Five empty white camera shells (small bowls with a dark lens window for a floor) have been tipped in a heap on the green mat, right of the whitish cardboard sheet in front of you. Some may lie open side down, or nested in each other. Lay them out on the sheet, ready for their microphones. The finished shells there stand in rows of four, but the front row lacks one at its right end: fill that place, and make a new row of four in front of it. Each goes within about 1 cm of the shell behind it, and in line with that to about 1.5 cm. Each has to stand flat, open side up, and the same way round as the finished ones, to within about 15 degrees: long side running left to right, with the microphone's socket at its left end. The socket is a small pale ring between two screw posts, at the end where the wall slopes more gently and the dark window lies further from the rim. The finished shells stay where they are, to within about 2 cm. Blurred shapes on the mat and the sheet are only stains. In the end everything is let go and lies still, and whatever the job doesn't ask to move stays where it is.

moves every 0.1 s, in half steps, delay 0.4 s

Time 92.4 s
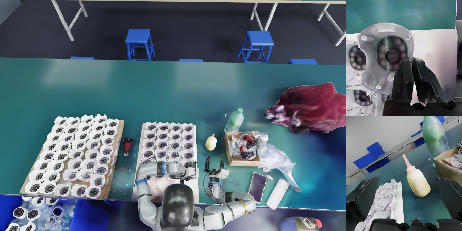C555 R556757360515494599588546489081e581742300 L520781337542591496493498400003e463733332

L502496505
hold
hold
hold
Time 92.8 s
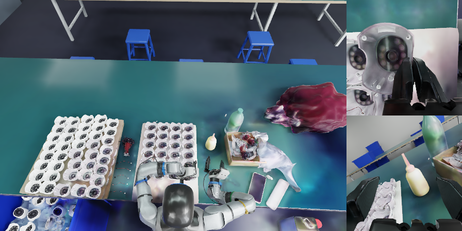C555 R556758360515494599588546489081e581742300 L520780338542591496493499400003e463733332

L496526503503496499496
L493552505504494497496
L493556505504494497496
L495544506
L497532505504498497496
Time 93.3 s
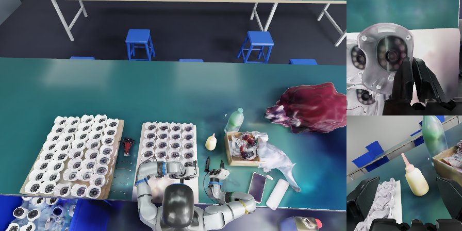C555 R556758360515495599588545489081e581742300 L520781339542591497494500400003e463734332

L496528503
L497518501
L498510499
L498506499498498499516
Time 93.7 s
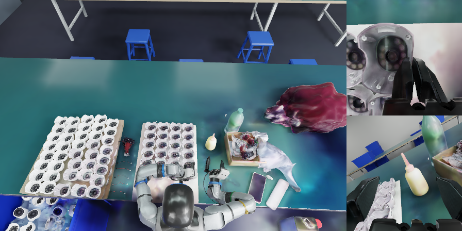C555 R556758360515495599588545489081e581742300 L519789340543590500497502400003e461739331

L499504497498500499516
L497504496498500499512
L497504496
L499504497
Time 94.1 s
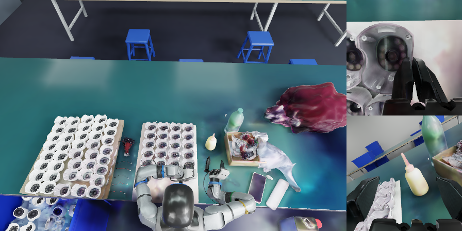C555 R556758360515495599588545489081e581742300 L518791340544590501497502400007e461740331

hold
hold
L487474500
L474446498
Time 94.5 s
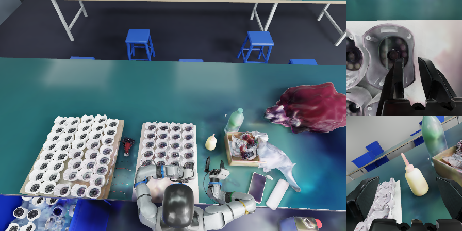C555 R556758360516495599588545489081e581742300 L518792340544590501498502400019e460740331

L457426496500496500540
L447426494498494499540
L413434499497484501540
L389442502497476501528
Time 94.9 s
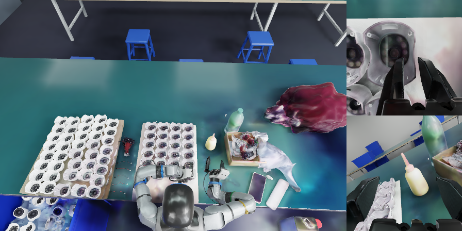C555 R556758360516495599588545489081e581742300 L515788341543590502499503400019e457738330

L374452506497472501515
L375458504498474499500
L372464514501474498500
L370468517503474499500
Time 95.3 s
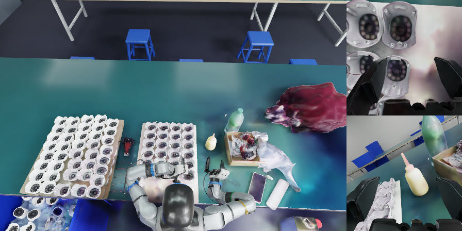C555 R556758360516495599588545489081e581742300 L499777343542591507511503401076e446730324

L367478516500474500500
L363480518500472500500
L369482519501472498500
L376482518501472498500
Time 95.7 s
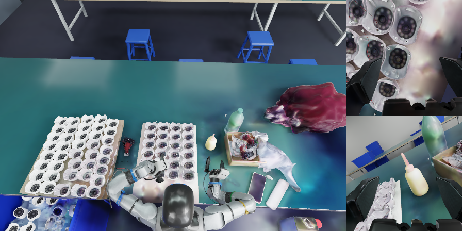C555 R556758360516495599588545489081e581742300 L475770344540590514530502405080e431724308

L401484515501476498500
L419488513501478498500
L454494506500486500500
L477498502500492500500
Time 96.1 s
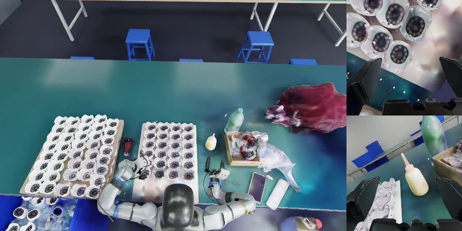C555 R556758360516495599588545489081e581742300 L451766347538590522547502412080e427722295

L492500498
L494502499
L494502499
L494502499
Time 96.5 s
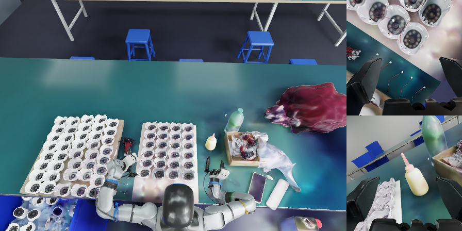C555 R556758360516495599588545489081e581742300 L442764348536590526554502416080e426721292

hold
hold
hold
hold
hold
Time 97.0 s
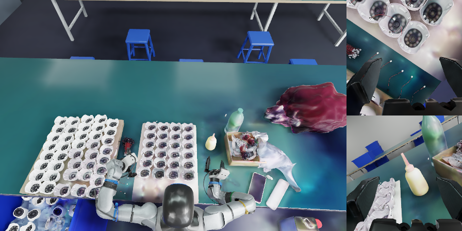C555 R556758360516495599588545489081e581742300 L441764348536590526555502416080e426721292

hold
hold
hold
hold
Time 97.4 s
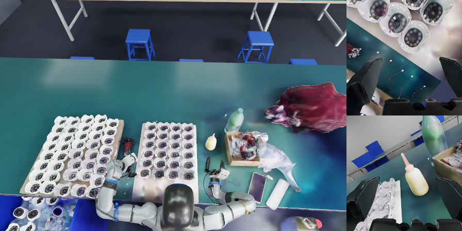C555 R556758360516495599588545489081e581742300 L441764348536590526555502417080e426721292

hold
hold
hold
hold
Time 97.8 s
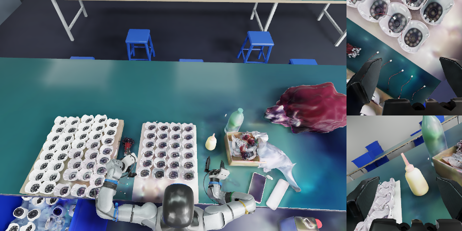C555 R556758360516495599588545489081e581742300 L441764348536590526555502417080e426721292

hold
hold
